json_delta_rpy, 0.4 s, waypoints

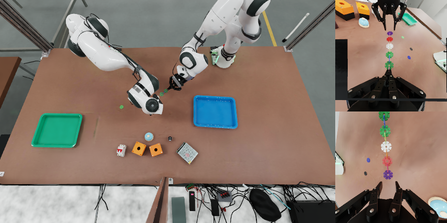R 484 -151 115, -30 -25 -92, 71 58 -39, 45. L 322 28 109, 16 -66 -73, -70 -60 39, 2. Camera 848 29 1043, -34 -1 -94, 0 100 -1

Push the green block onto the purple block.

{"right": {"position": {"x": -8.0, "y": -59.4, "z": -6.8}, "rotation": {"roll": -0.7, "pitch": -6.0, "yaw": -23.8}, "grip": 0.43}, "left": {"rotation": {"roll": -0.1, "pitch": 0.0, "yaw": 0.0}, "grip": 0.00}}
